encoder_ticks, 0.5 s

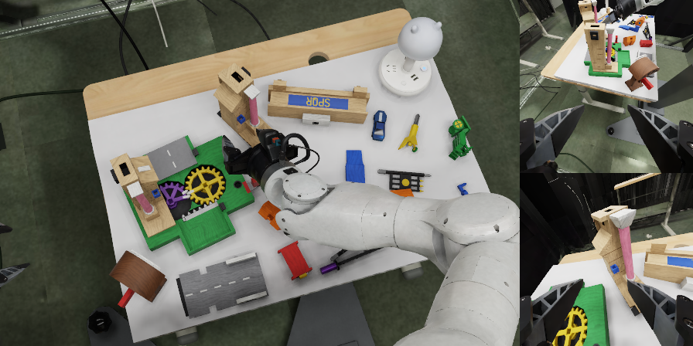R joints -44 -49 -4 -81 91 -19 -27, 521 -121 127, 82 24 -51, 10 -96 -27, 69. L joints 73 -26 -65 -77 -16 3 -72, 390 327 222, 15 -61 -78, -97 -25 1, 69. Camera 83 -37 1230, 31 -8 -95, -26 -96 0
1549,1485,2000,1124,3079,1835,1738,69,2884,1752,1303,1166,1863,2077,1228,69

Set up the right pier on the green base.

1537,1517,1975,1242,2903,1752,1912,70,2884,1752,1303,1166,1863,2077,1228,70
